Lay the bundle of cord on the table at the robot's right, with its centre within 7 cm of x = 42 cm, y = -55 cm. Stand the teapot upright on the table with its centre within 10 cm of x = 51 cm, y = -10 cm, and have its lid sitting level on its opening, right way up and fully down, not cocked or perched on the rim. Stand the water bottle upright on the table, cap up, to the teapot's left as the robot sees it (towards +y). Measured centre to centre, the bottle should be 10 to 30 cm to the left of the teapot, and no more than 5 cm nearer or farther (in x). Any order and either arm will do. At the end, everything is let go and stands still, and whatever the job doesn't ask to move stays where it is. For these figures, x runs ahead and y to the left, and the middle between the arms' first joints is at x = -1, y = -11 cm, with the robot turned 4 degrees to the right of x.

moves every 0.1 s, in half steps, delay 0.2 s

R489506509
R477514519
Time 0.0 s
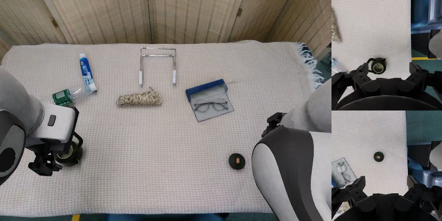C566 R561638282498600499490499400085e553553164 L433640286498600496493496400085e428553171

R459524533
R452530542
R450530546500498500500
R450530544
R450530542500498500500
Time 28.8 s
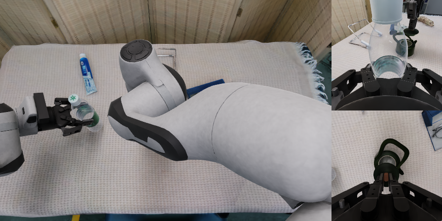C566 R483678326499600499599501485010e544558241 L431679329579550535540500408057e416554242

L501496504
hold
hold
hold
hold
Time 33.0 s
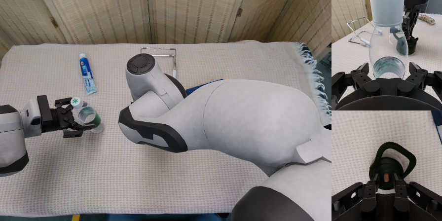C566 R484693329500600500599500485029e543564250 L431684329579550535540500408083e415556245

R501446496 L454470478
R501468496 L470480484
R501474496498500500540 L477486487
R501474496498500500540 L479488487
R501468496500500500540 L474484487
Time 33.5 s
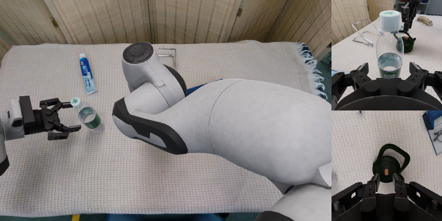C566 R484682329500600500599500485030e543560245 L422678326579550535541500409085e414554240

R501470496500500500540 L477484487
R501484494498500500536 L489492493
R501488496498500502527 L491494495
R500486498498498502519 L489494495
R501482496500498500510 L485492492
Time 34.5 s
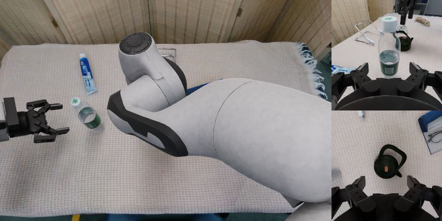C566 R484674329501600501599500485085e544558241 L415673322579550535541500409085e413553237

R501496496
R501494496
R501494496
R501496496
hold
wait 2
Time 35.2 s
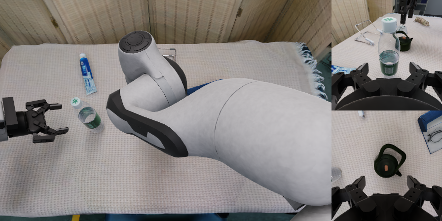C566 R484674329501600500599499485085e544557241 L414673322579550535540499408085e413553236

hold
hold
hold
hold
hold
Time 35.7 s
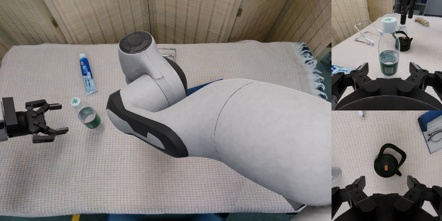C566 R484674329500600500599500485085e544557241 L414673322579550535540499408085e413553236

hold
hold
hold
hold
hold
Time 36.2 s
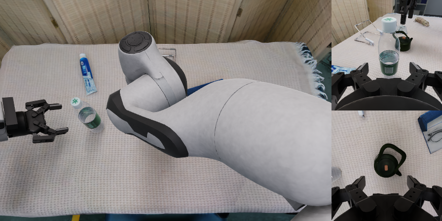C566 R484674329500600500599500485085e544557241 L414673322580550535540499408085e413553236

hold
hold
hold
hold
hold
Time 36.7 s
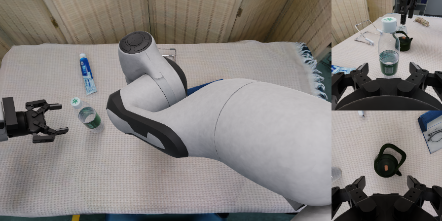C566 R484674329500600500599500485085e544557241 L414673322580550535540499408085e413553236

done
